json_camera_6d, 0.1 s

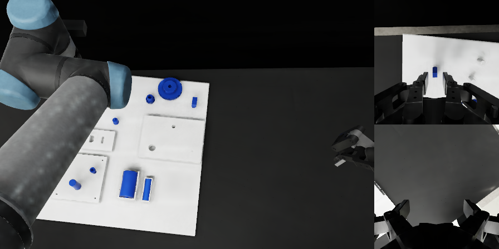R 271 82 545, 2 34 94, 77 59 -24, 85. L -263 -94 880, 0 35 94, 100 2 -1, 25. Camera 848, 0 -36 -93
{"right": {"position": [0.271, 0.082, 0.545], "rotation": [0.639, -0.727, 0.249, 0.769, 0.594, -0.237], "gripper": 0.085}, "left": {"position": [-0.263, -0.094, 0.880], "rotation": [0.018, -0.936, 0.352, 1.000, 0.016, -0.010], "gripper": 0.025}}

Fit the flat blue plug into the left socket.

{"right": {"position": [0.271, 0.082, 0.545], "rotation": [0.639, -0.727, 0.249, 0.769, 0.594, -0.237], "gripper": 0.085}, "left": {"position": [-0.263, -0.092, 0.886], "rotation": [0.008, -0.933, 0.360, 1.000, 0.006, -0.006], "gripper": 0.025}}
